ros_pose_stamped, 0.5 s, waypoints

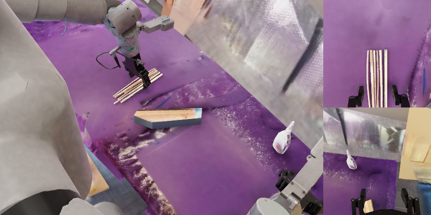R 457 -223 211, 80 12 -59, 14 -99 -2, 70. L 443 354 30, 15 1 -99, 11 -99 1, 56. Camera 10 -340 940, 37 49 -79, 80 -60 0
right_pose: {position: {x: 0.4575, y: -0.2235, z: 0.2113}, orientation: {x: -0.890, y: -0.057, z: -0.451, w: 0.039}}
right_gripper: {position: 0.0700}
left_pose: {position: {x: 0.4432, y: 0.3539, z: 0.0297}, orientation: {x: 0.995, y: 0.056, z: 0.077, w: 0.000}}
left_gripper: {position: 0.0564}

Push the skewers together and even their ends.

left_pose: {position: {x: 0.4434, y: 0.3540, z: 0.0154}, orientation: {x: 0.996, y: 0.056, z: 0.076, w: -0.004}}
left_gripper: {position: 0.0514}
